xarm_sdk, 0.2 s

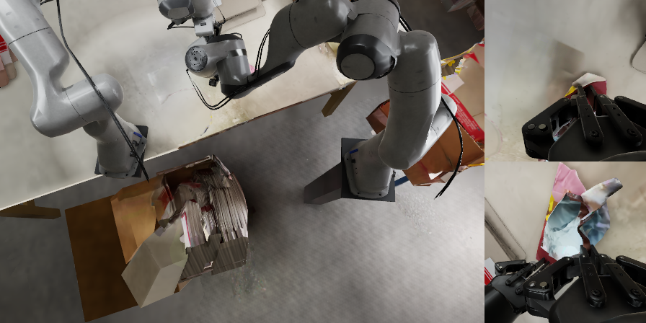R 291 119 73, 41 -10 -91, -89 18 -42, 9. L 421 168 26, -6 -8 -99, 80 -60 1, 12. Camera -304 -10 1147, 22 1 -98, 8 -100 0
right.set_servo_cartesian([290.5, 119.5, 73.3, -154.9, -0.8, -101.8])
right.set_gripper_position(88)
left.set_servo_cartesian([421.5, 167.8, 25.5, 179.7, 5.8, 53.3])
left.set_gripper_position(113)

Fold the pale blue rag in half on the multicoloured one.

right.set_servo_cartesian([289.5, 111.9, 72.4, -155.2, -0.5, -101.7])
right.set_gripper_position(2)
left.set_servo_cartesian([421.4, 167.7, 25.4, 179.7, 5.8, 53.3])
left.set_gripper_position(115)
